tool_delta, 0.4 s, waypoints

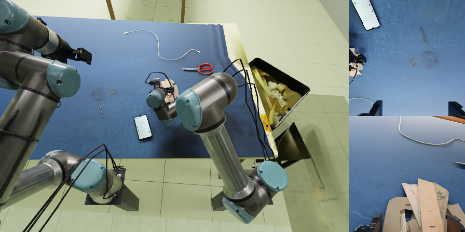R -57 905 769, 11 63 77, 98 -20 2, 87. L -366 495 554, 2 87 50, -100 2 0, 88. Camera 921, 1 85 53, 100 -1 0

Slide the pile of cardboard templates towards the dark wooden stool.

R500520505499501500501
